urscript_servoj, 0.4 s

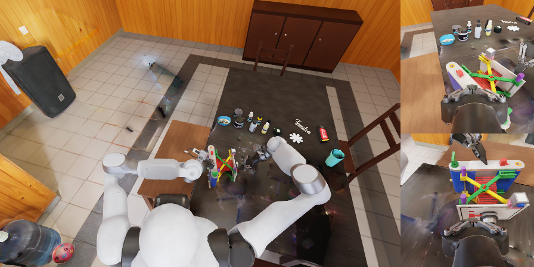R joints -117 -39 52 74 64 19 -70, 478 -320 84, -4 56 -83, 100 7 0, 0. L joints -24 -71 62 -107 -121 22 -63, 511 -159 135, 60 -41 -69, -56 -83 1, 0. Camera -119 -62 1162, 63 -1 -77, 1 -100 2
servoj([-2.0503, -0.6728, 0.9153, 1.2860, 1.1151, 0.3289, -1.2188]) # right
rq_move(255) # right
servoj([-0.4162, -1.2311, 1.0906, -1.8758, -2.1059, 0.3852, -1.0936]) # left
rq_move(255) # left

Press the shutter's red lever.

servoj([-2.0638, -0.6891, 0.8964, 1.2787, 1.1262, 0.3492, -1.2015]) # right
servoj([-0.4074, -1.2309, 1.1010, -1.8722, -2.1185, 0.3917, -1.0993]) # left
